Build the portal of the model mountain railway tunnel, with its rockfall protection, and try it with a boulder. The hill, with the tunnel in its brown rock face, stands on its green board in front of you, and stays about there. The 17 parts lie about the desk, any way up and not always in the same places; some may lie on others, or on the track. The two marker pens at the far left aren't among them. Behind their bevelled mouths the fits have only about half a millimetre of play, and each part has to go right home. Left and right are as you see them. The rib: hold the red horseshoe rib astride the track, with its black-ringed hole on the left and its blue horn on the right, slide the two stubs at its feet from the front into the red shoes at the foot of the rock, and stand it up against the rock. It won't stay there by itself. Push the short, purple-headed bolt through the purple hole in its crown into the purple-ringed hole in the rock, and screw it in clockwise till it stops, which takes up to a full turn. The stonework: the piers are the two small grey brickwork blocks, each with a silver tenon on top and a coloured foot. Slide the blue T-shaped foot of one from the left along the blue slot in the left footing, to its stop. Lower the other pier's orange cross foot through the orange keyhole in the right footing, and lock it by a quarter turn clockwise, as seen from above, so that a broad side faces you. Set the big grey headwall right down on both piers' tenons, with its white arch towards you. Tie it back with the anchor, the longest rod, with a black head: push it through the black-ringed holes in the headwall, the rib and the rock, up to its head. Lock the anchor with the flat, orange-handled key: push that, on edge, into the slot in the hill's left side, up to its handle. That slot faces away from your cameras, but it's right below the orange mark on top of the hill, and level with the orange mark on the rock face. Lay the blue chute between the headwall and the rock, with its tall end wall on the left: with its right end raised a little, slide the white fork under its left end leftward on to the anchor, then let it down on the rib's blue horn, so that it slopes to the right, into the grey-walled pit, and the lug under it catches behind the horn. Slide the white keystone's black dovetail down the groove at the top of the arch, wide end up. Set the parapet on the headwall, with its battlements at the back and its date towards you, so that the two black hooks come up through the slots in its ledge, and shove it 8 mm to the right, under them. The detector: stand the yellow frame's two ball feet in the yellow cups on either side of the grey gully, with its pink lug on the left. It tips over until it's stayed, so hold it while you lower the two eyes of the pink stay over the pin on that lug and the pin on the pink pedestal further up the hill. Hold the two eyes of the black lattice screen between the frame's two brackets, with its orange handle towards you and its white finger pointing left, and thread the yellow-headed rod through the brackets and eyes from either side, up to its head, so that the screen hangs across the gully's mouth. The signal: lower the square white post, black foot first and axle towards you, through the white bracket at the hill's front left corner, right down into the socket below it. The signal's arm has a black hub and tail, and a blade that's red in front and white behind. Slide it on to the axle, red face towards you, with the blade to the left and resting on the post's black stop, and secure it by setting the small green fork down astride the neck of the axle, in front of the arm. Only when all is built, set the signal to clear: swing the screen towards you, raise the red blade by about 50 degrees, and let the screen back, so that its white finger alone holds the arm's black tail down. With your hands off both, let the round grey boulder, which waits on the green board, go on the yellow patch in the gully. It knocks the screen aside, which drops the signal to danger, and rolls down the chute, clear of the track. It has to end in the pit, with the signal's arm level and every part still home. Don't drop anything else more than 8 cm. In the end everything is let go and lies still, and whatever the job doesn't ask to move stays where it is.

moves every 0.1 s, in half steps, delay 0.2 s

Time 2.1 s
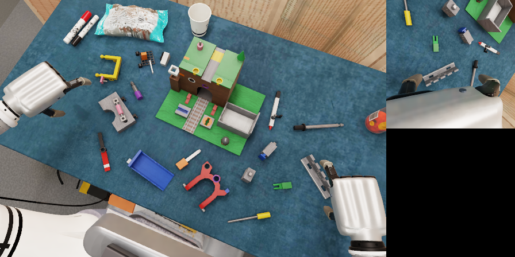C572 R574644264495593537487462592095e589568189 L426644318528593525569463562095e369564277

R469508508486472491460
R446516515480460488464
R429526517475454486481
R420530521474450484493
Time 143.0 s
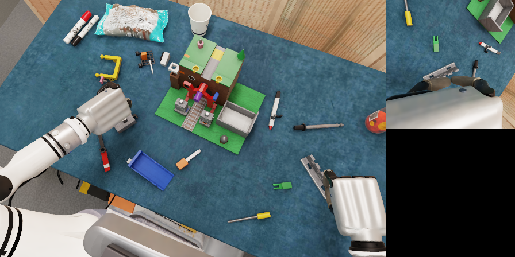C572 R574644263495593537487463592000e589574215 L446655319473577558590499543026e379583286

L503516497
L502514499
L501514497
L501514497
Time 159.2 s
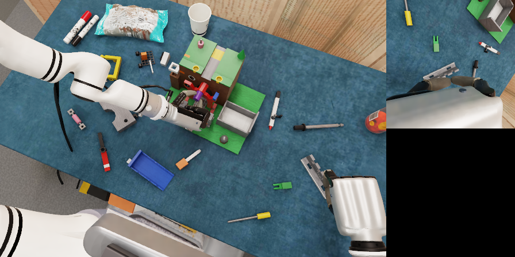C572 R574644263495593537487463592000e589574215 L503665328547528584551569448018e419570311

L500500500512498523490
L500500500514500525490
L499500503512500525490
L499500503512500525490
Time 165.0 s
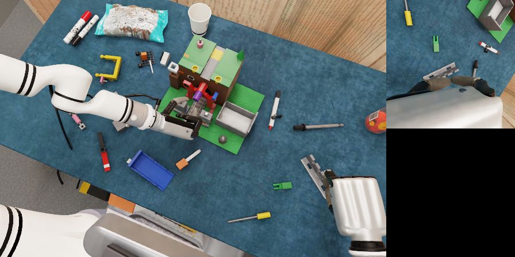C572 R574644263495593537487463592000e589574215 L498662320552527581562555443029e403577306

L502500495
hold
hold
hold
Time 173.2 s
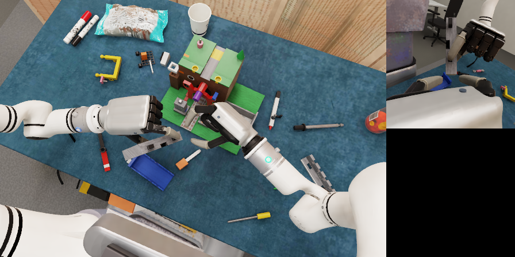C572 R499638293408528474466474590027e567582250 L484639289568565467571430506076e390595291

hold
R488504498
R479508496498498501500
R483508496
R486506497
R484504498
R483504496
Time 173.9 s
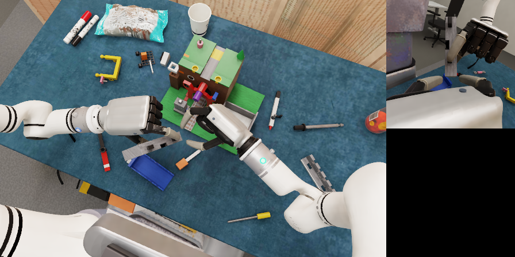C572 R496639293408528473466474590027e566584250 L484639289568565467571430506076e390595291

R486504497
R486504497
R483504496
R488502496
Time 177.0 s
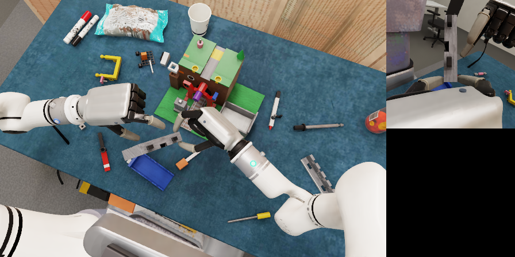C572 R491640292408531476468476591021e565582251 L472630294568568473573432511082e381582288

R509458538484538472490 L384522559507452529500
R514464540484540472490 L387534556508450531500
R517480536483540473490 L390540555508450531500
R524500533483540473490 L398544552507450529500
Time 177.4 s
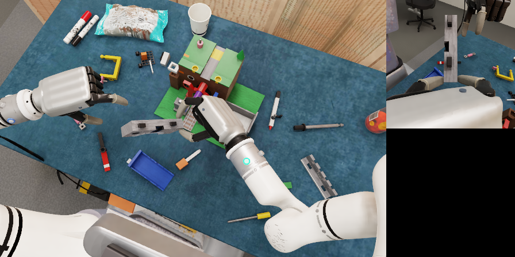C572 R493633299414550496488488599021e566569255 L449633307557582499578446532082e369569277

R529516534484540470490 L403546548507450529500
R536542531486540469490 L425538534506454526500e486488460
R539556527486540469490 L444530527505460524500e490494465
R545574527486540469490 L472516511500478511500
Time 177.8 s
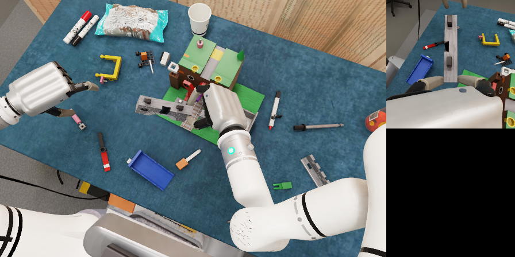C572 R500636307429569513515498599021e557566260 L430642316535591522573459555082e365565267

R547580531488538470490 L490506502497492503500
R542572530490532474490e453552506
R534554532492526480490e461540500
R516526519496514491490 L494500502
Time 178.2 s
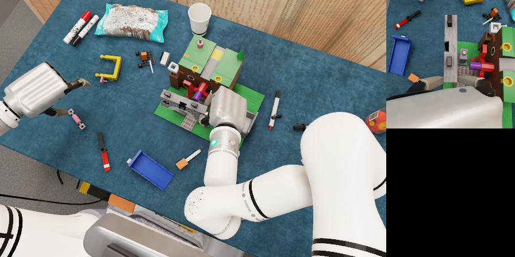C572 R509652312451585521540501591021e545574264 L427644317528593525569463562082e364565264

R502508506 L496500501
hold
hold
hold
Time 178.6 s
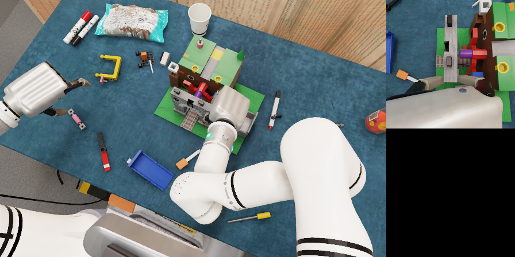C572 R512656315456587523546500589021e542577264 L427644318528593525569463562082e364564264

R500504506
R504508509501500502490
R505506507
R505510502
R503514501
R502516499
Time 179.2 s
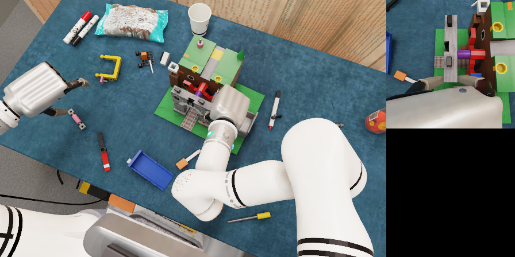C572 R512657316455586523546500589021e542578264 L427644318527593525569463562082e364564263

R502512499
R500506500
hold
hold
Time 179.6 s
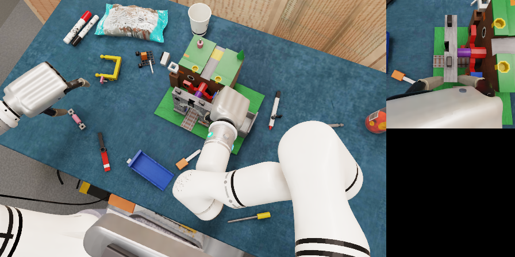C572 R512659316455586523546500589021e542579264 L427644318527593525569463562082e364564263

hold
R500506500
R500512500
R500508500
hold
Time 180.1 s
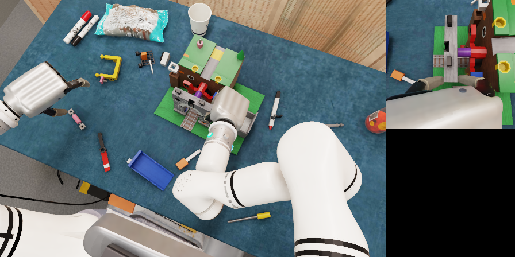C572 R512660316455586523546500589021e542580264 L427644318527593525569463562082e364564263

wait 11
R499504498499498503519
R499504498499498503519
R499504498498500501514
R502500499499500498505
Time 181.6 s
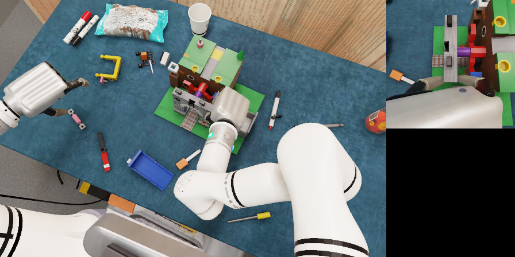C572 R512660317454586523546501589026e542580264 L427644318527593525569463562082e364564263

hold
hold
hold
R509482494
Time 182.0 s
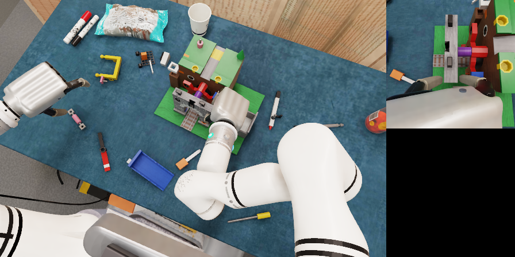C572 R512660316455586522546501589027e543579264 L427644318527593525569463562082e364564263

R520462490
R534450488500498496500
R542448486499496492500
R573458484496488480500
R604466484493480471500
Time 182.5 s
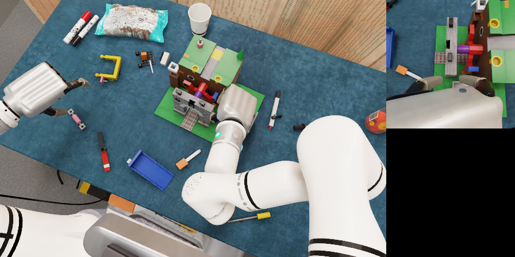C572 R517651314456587521543500590027e549571263 L427644318527593525569463562082e364564263

R618492487493476466500
R617512492493474466500
R617534490492474464500
R617538496494474464500
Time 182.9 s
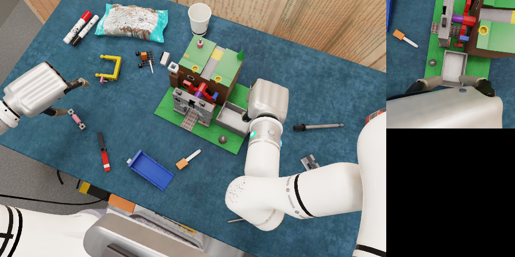C572 R539649312475596511527496596027e559561260 L427644318527593525569463562082e364564263

R610552495492476464500
R607560498492476464500
R596572498491476467500e526548479
R590578499492478469500e523560476
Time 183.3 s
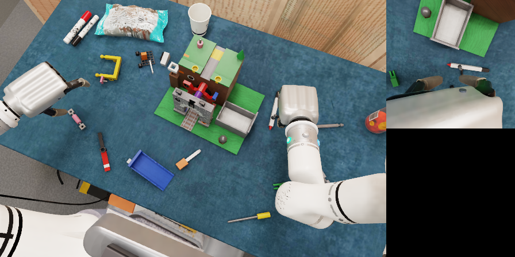C572 R562658312499600505509495599027e566562255 L427644318527593525569463562082e364564263

R568572499495482476500
R549562500495486483500
R523534499496492491500
R507512497
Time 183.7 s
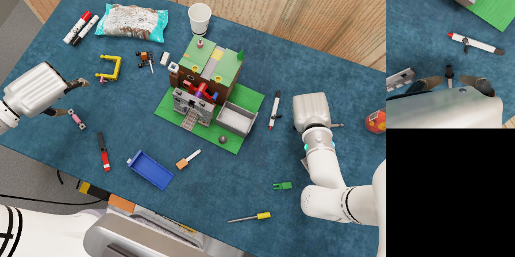C572 R577672312515599502496499600027e568572252 L427644318527593525569463562082e364564263

hold
hold
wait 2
R511520500500498496493
R519538499500496494493
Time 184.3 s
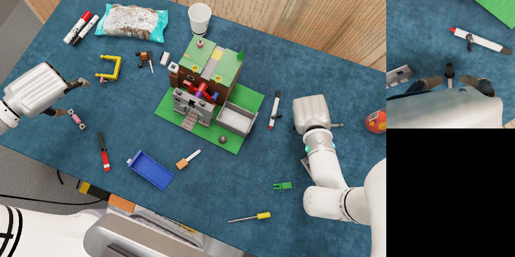C572 R578673312517599501494500600027e568576251 L427644318527593525569463562082e364564263

R513532495
R507526497499498496500
R505526502
R504522499
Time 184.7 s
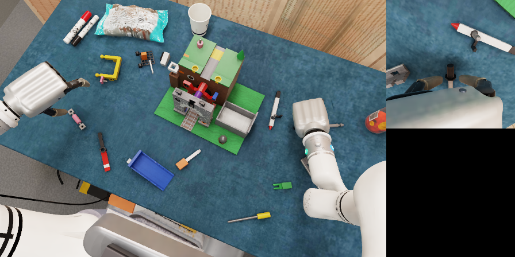C572 R581679312520598502492499600027e568581250 L427644318527593525569463562082e364564263

R504516499
R504516500
R503520497
R501512497
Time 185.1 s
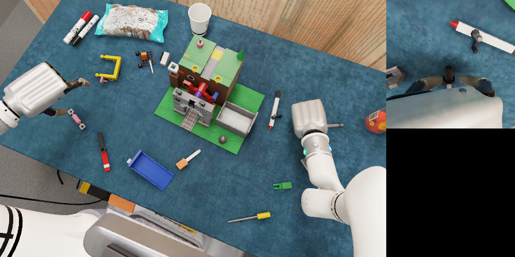C572 R581683312521598502492500600027e567585249 L427644318527593525569463562082e364564263

R504510499
R504512500
R504516499
R502516499
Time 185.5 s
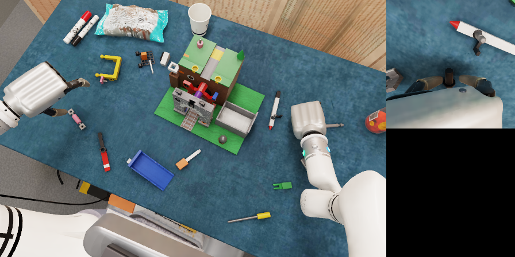C572 R582685312521598502492500600027e566587248 L427644318527593525569463562082e364564263

R501510497
R501504497
hold
hold
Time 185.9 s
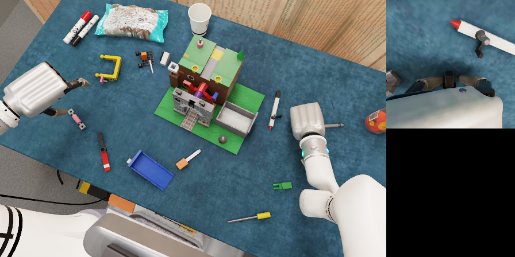C572 R582687312521598502492500600027e565589247 L427644318527593525569463562082e364564263

R500502500500500500476
R499502498500500500476
R499500498500500500492
R499500498500500500492
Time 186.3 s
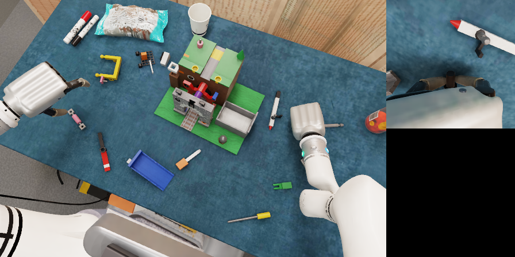C572 R582687312521598502492500600013e565589247 L427644318527593525569463562082e364564263

R500500500500500500492
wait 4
R500476500
R500454500
R486422501497492510492
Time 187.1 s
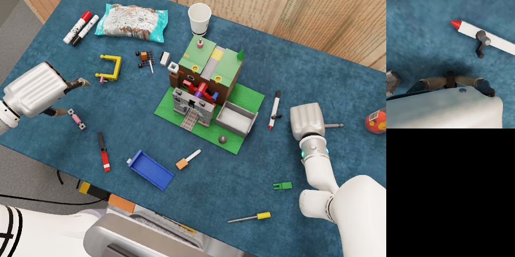C572 R582687311521598501492501600013e567585248 L427644318527593525569463562082e364564263

R469408497494486517492
R440406490492476523492
R412414479488472530492
R396426472485468532492
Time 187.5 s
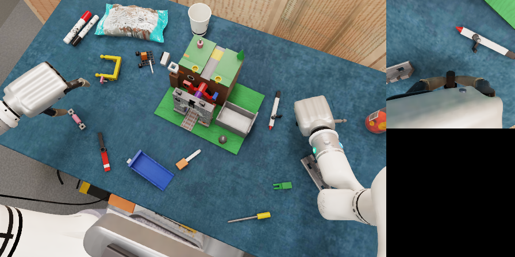C572 R575670310508600498483503599013e570569251 L427644318527593525569463562082e364564263

R392434472485468532492
R389444471486466534492
R389450469486466536492
R411464475488468530492
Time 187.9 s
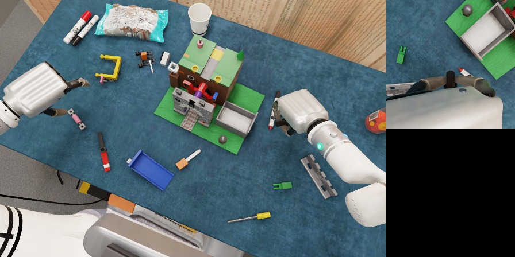C572 R552656304483597486461506592013e570554251 L427644318527593525569463562082e364564263

R431472484489470526492
R467486494494482513492
R489496500501492502492e505502496
hold
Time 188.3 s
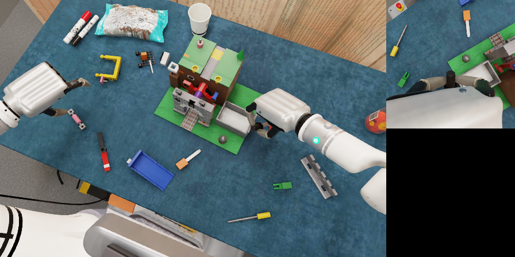C572 R538650300469591474444505583013e569551252 L427644318527593525569463562082e364564263

hold
R497496503
R499496503
hold
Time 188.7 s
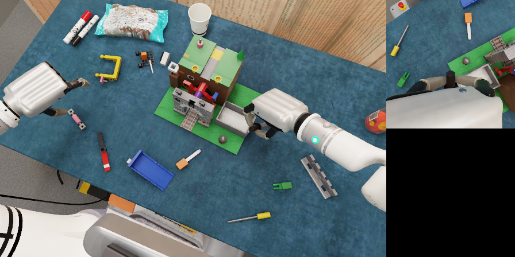C572 R538650300469591474444505583013e569551252 L427644318527593525569463562083e364564263

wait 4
R477486492507494495492
R455472486515488490492
R437466482514488492492
R438468480510490492492
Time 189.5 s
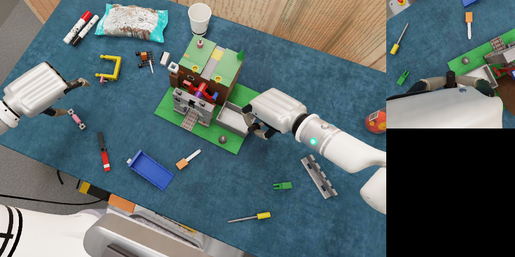C572 R534648298475594478439502580012e569548251 L427644318527593525569463562083e364564263

R438468480510492492492
R459478488507496495492
R455484486505494496492
R446486483510492492492
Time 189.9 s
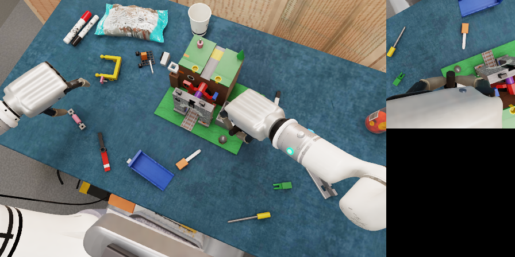C572 R522642295481597484434500575012e566541251 L427644318527593525569463562083e364564263

R428480477510490494492
R451488485505494496492
R449498486507494495492
R439506483512492491492
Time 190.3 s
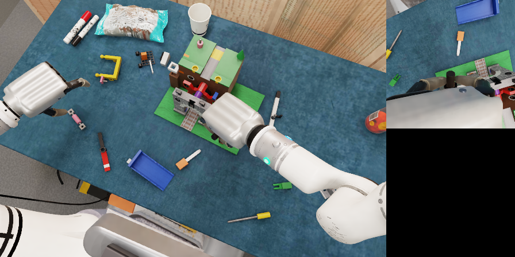C572 R511638291488599490429499571012e563540254 L427644318527593525569463562083e364564263

R423506475509490494492
R448504484505494496492
R452514487507494495492
R444526490512492491492
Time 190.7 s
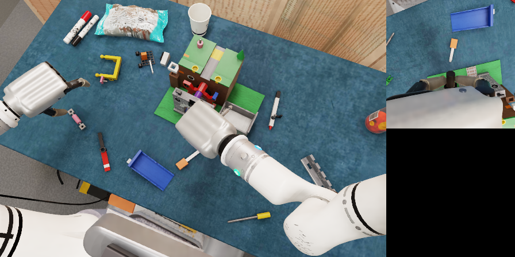C572 R499640288495600497425498566012e556544259 L427644318527593525569463562083e364564263

R430530481510488492492
R452520487505492496492e471540518
R458528491505494496492e472546516
R454544497510494492492
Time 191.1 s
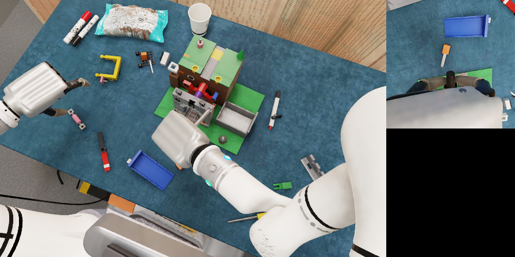C572 R488644286500600505420497560012e548553264 L427644318527593525569463562083e364564263

R442550491510490492492
R459534495507494495492
R468536502509494494492
R467544509510492494492
